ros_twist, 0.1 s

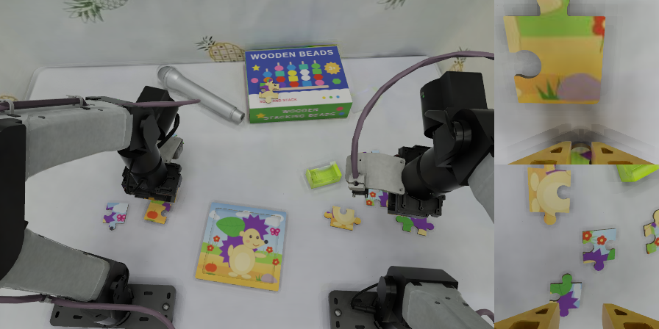R 171 -230 123, 22 3 -97, 97 -12 22, 23. L 206 182 18, 0 1 -100, -12 -99 -1, 10. Camera -77 -8 635, 50 3 -87, 4 -100 -2

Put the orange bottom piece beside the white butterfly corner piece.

right_twist: {linear: {x: 0.000, y: 0.000, z: 0.000}, angular: {x: 0.00, y: 0.00, z: 0.00}}
right_gripper: {position: 0.024}
left_twist: {linear: {x: 0.005, y: -0.004, z: -0.003}, angular: {x: 0.00, y: 0.02, z: 0.00}}
left_gripper: {position: 0.005}
